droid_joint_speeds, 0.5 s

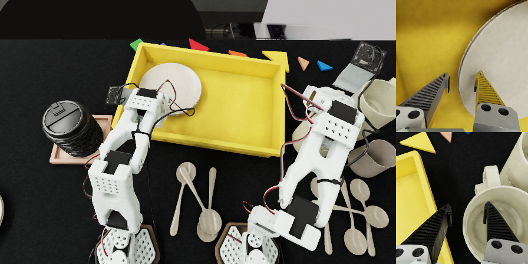R joints 28 -10 3 54 -88, 239 -258 159, 62 -32 -72, -48 -88 -2, 25. L joints 5 24 -6 56 3, 280 62 41, 28 -5 -96, 94 -19 29, 22. Camera -14 -1 559, 42 -3 -91, -1 -100 3

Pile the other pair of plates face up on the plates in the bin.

[0.00, 0.00, 0.00, 0.00, 0.00, 0.79, -0.23, -0.91, 0.21, 0.63, 0.00, 0.71]
